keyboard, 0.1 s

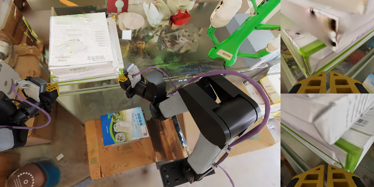R -19 551 312, -78 28 56, 58 1 81, 0. L -267 544 254, 45 27 85, 89 1 -46, 0. Camera 615, 11 91 41, 99 -12 0

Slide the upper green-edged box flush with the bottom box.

L> a1
